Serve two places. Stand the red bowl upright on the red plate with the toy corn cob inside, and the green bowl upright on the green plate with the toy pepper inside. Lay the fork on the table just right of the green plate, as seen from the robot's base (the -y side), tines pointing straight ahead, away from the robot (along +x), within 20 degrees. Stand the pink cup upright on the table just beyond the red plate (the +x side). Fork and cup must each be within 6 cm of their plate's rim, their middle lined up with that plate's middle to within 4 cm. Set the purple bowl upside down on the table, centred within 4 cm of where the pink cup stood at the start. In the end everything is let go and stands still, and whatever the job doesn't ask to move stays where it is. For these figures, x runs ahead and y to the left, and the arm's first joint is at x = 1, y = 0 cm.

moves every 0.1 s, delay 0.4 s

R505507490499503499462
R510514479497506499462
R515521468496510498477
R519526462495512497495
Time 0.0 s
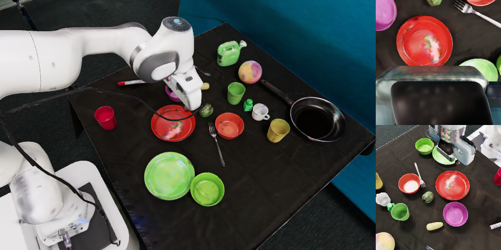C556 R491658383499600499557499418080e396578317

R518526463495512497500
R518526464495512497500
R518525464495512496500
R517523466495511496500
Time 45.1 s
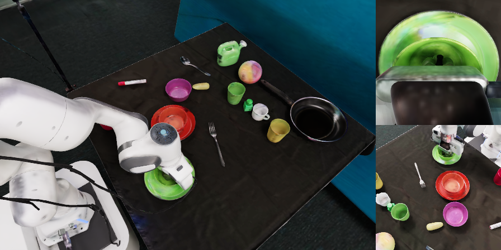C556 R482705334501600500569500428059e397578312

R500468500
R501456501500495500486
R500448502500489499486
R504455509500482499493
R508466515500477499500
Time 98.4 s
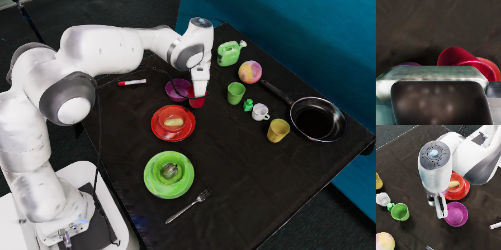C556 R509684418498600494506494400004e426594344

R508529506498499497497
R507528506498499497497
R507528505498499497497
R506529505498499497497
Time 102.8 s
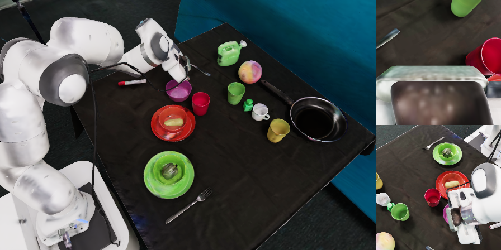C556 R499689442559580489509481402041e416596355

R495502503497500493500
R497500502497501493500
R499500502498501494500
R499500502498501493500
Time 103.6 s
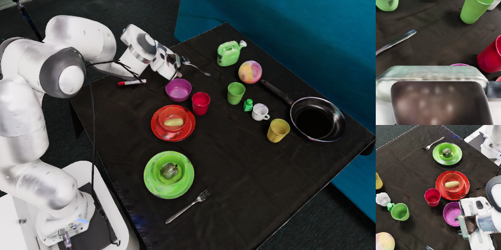C556 R492691449573568492509478403041e411598360

R503499497498501498500
R504498496498501498500
R504498495498502498500
R504499495
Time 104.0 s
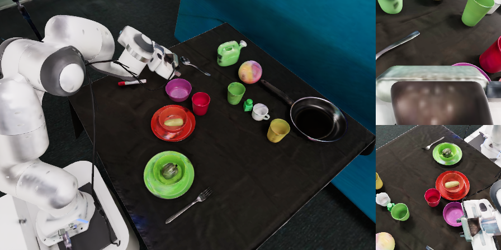C556 R490692451576564492509477403041e410599362

R503499495
R503499496
R503499496
R503499496
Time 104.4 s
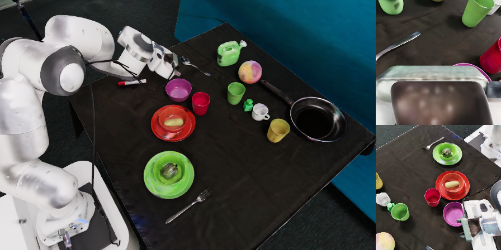C556 R490692452577563492508477403041e410599362

R503499496
R503499496
R502500497
R501500498
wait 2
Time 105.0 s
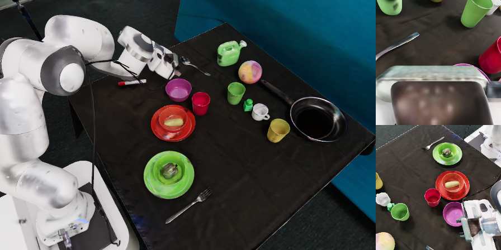C556 R490692451577563491508477403041e410599362

hold
R500511497
R500522495
R500530493
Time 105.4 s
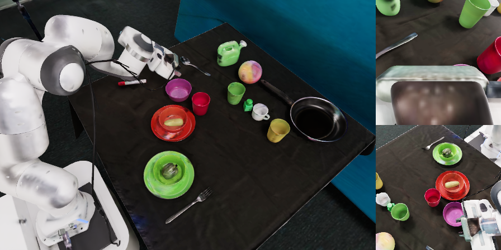C556 R491692451578562490507476403041e410600363

R500534492
R499531493
R498527493
R498516495501498502495
R497507497501498502495
R497501498502498502460
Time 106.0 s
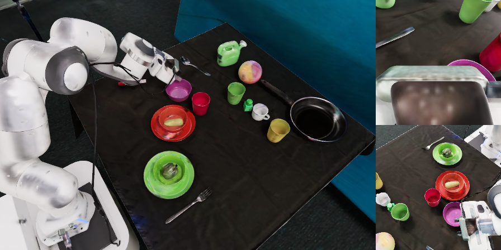C556 R491699449578561488505474403041e411602365

R497499498502498502463
R497499498502498502479
R497499498502498502500
R497499498502498502500
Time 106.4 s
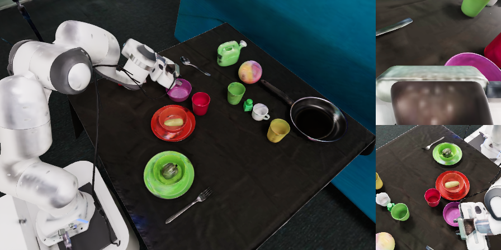C556 R492705448578561488505474404021e412604367

R497499497502499502500
R497483497502499502496
R497467497
R497454497
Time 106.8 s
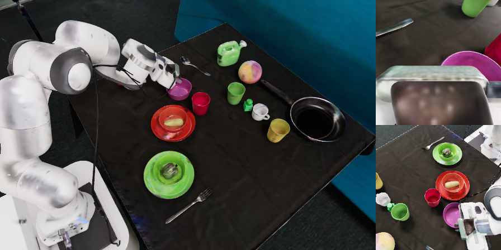C556 R492705448579561488505474404005e412604367

R496446496500499503496
R495458493499499503496
R493475491499499504496
R491490491498500504496
R491500490498500505496
R491502490498500505496
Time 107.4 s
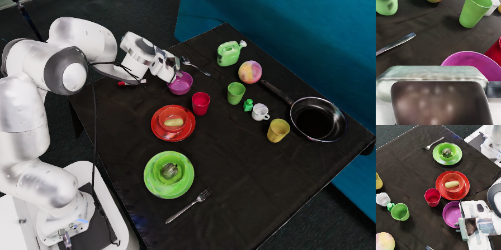C556 R493694450580560490506476403005e411601364

R491501491498500505496
R491500491498500505496
R492499492498500505496
R492499492498500505496
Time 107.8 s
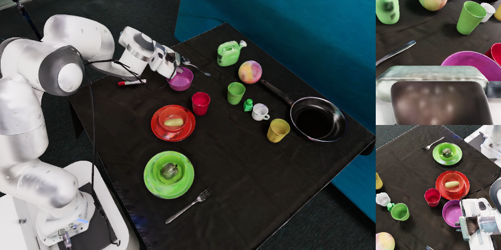C556 R493689450580559491506477403005e410599362

R492499492498500505496
R492499492498500504496
R492499492498500504496
R493498493499500504496
R493497493499500503496
R493497493499499503496
R493497493499499503496
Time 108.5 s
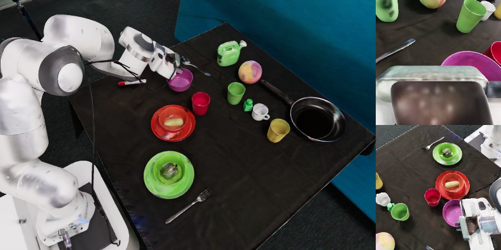C556 R493690449579560490506476403005e410599362

R493497493499499503496
R493497494499499503496
R493496494499499503496
R493496494499500503496
R493496494499500503496
R493496494499500503496
R494496494499500503496
R494496494499500503496
R494496494
R495497494
R495498494
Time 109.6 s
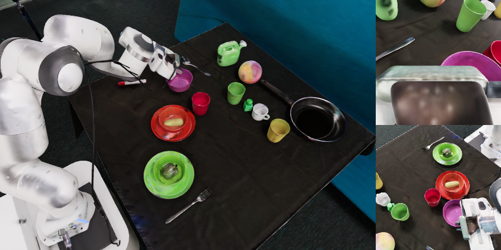C556 R492690449579561490506476403005e410599362

R496498495
R496498495
R496498495
R488499491499499508496
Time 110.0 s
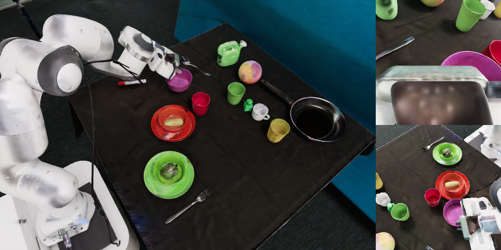C556 R492690449578561490506475403005e410598361

R480499487498498513496
R470498482498497520496
R464496478498496525496
R462495475498495528496
R461495474499494528496
R461495474499494528496
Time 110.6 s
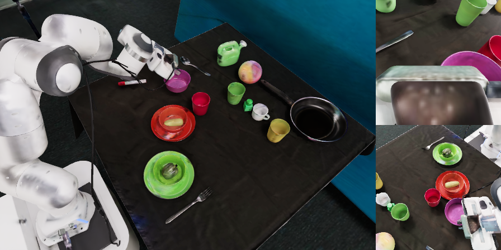C556 R489691448574566488508474404004e409597360

R461497475499494528496
R461497475499495527496
R462497475499496527496
R462496474498496527496
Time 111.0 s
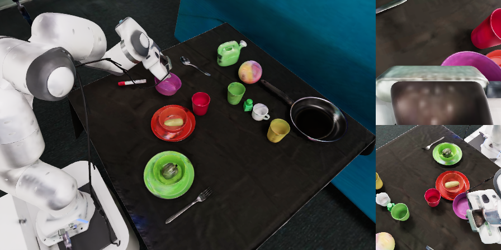C556 R476691442550585486519474405004e408592352

R463495475498496527496
R463494475498496526496
R464494475498496526496
R464495475498496526496
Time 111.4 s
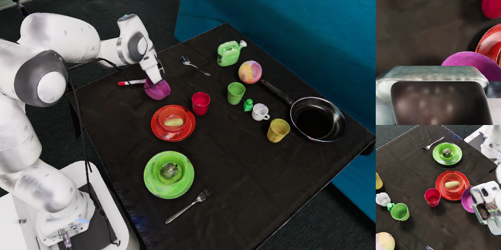C556 R465691437527595486529479407004e407588347

R465495476498497526496
R465495476498497526496
R465495477498497526496
R466495477498497526496
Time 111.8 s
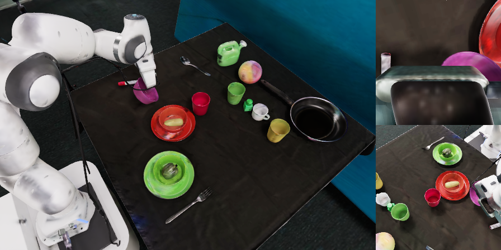C556 R453691430499599483538485409004e406586343

R466495477498498526496
R466495478498498526496
R467495478499498526496
R465496478499498526496
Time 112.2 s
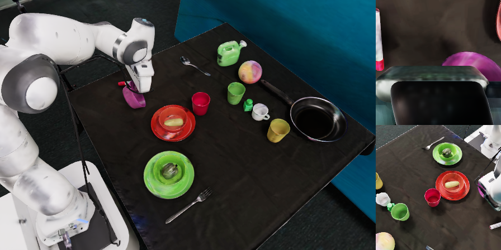C556 R441690424471593479545493411004e406585341

R464497477498498526496
R463499477498498525496
R462501477498499525496
R472503483498500519496
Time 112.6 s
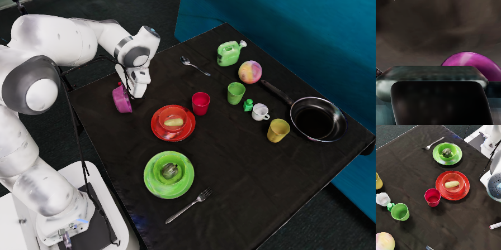C556 R427688417444579473549505413004e407585341

R475506484498500519496
R475507485498499522496
R476509486497499525496
R478512488496499527496
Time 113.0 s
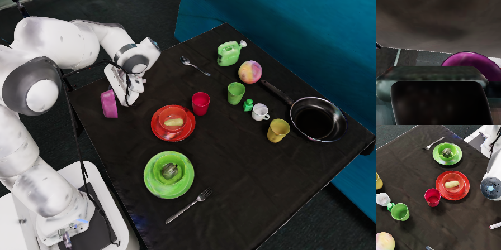C556 R416687411429563469550514414004e407586341

R485515492496499527496
R490517495496499527496
R497519500497500522496
R503519505498501517496
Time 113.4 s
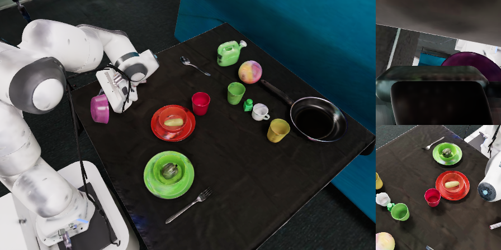C556 R406688405416542465548524416004e410588344

R506514508499501510496
R506512508500501506496
R505509508500502503496
R505509507
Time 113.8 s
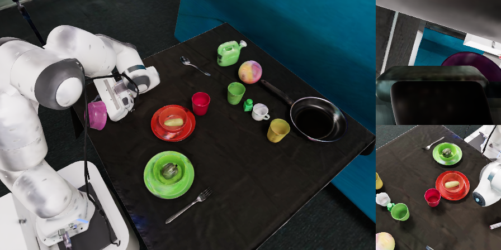C556 R402692401410520461543532416004e416593350

R505509506
R505511505
R505513505
R505512505
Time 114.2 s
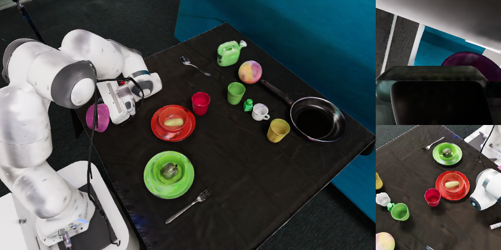C556 R402695402409516461542533415004e419597354

R505510506
R505508506
R506507506
R505507506
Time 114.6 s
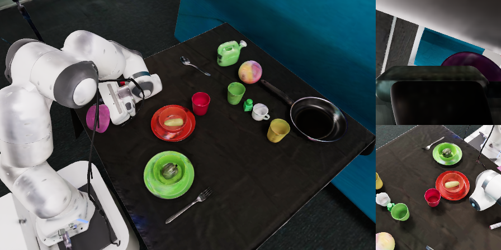C556 R402697402409514461542533415004e420598355

R505507506
R505507505
R505507505
R505507505
R505507505
R505507505
R505506505
R503504504
R501502503
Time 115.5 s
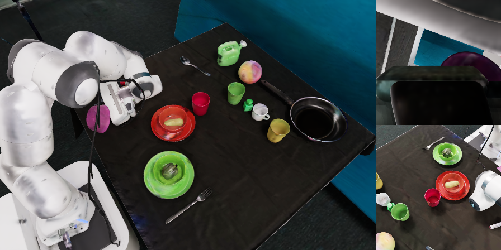C556 R402698402409514461541533415004e421599355

R500501502
hold
hold
hold
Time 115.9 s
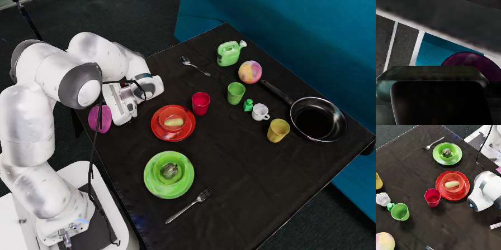C556 R403699403408515463540534415004e422599356

hold
hold
R500500500500500500540
R500500500500500500540
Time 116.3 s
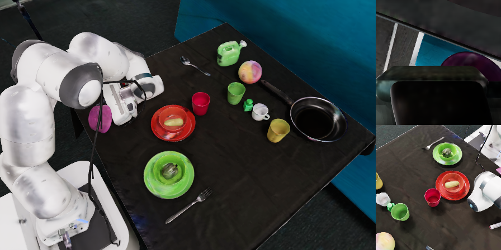C556 R403699403408515463540534415004e422599356

R500500500500500500540
R500500500500500500540
R500500500500500500531
R500500500500500500514
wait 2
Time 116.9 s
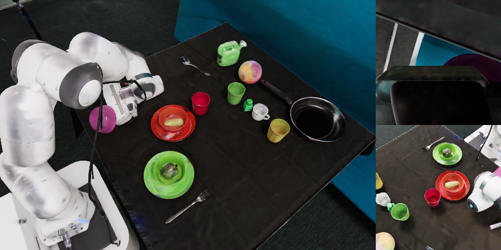C556 R403699403408515463540534415057e422599356

hold
hold
R506502502499500496500
R512504505499501491500
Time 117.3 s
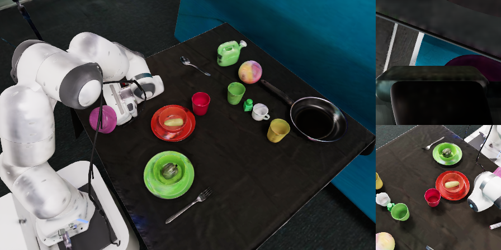C556 R403699403408515463540534415079e422599356

R518505507498501487500
R522505506497501484500
R524505504497500482500
R525504503498500481500
R524504502498500480500
R523503502498500479500
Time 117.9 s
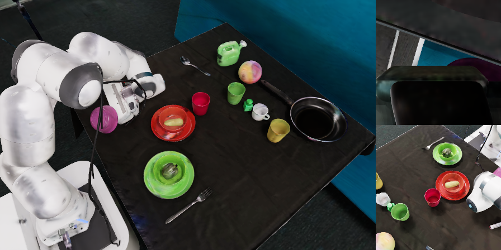C556 R406701407409522465540530414079e422599356

R522503501499500478500
R521503501499500478500
R520502501499500479500
R519502500498501481500
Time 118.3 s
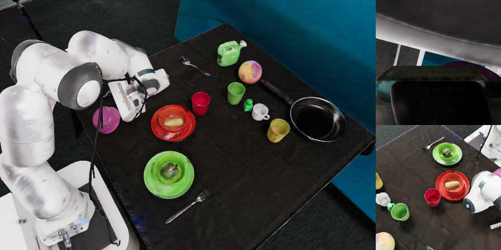C556 R413704409412534468542524412079e422599355

R519500499498501483500
R521498499498500485500
R522488499498499489500
R524479501498499492500
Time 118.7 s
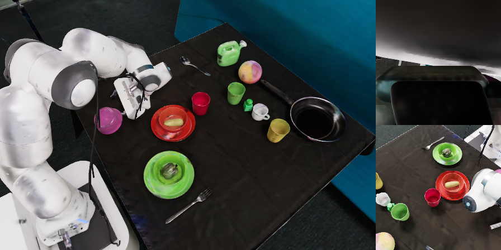C556 R420707413420552471542515411079e420597353

R520469501498498494500
R516461499498498496500
R511450496497497497500
R509442495497497497500
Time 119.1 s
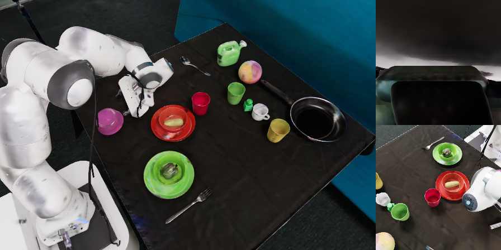C556 R425707414424559472542511410079e419596353

R507437493497498497500
R506436492497498497500
R505444490497498497500
R504453489497498497500
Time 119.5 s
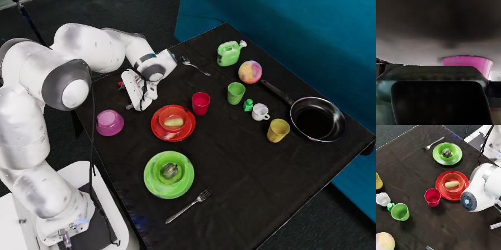C556 R429696417425560473542511410079e417593350

R503470489497498498500
R503483490497498498500
R503492490497498498500
R503496491497499498500
